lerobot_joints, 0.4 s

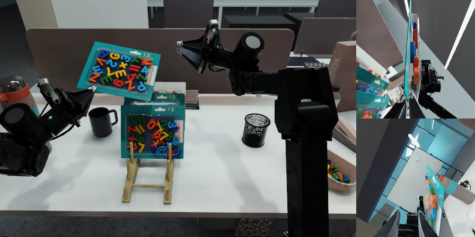R joints 10 118 95 60 -70 95, 468 -62 374, 12 97 22, 50 13 -86, 21. L joints -3 82 29 78 34 -79, 370 176 288, 73 -61 33, -50 -13 86, 2. Camera -212 -47 581, 84 -1 -55, -1 -100 0
{"right_j1.pos": 9.6, "right_j2.pos": 118.2, "right_j3.pos": 95.4, "right_j4.pos": 59.5, "right_j5.pos": -70.3, "right_j6.pos": 95.1, "right_grip.pos": 24, "left_j1.pos": -3.5, "left_j2.pos": 81.9, "left_j3.pos": 28.8, "left_j4.pos": 78.3, "left_j5.pos": 34.4, "left_j6.pos": -79.1, "left_grip.pos": 3}

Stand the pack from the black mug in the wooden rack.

{"right_j1.pos": 11.4, "right_j2.pos": 125.0, "right_j3.pos": 98.9, "right_j4.pos": 61.3, "right_j5.pos": -68.5, "right_j6.pos": 93.2, "right_grip.pos": 33, "left_j1.pos": -3.5, "left_j2.pos": 81.8, "left_j3.pos": 28.8, "left_j4.pos": 78.3, "left_j5.pos": 34.4, "left_j6.pos": -79.1, "left_grip.pos": 0}
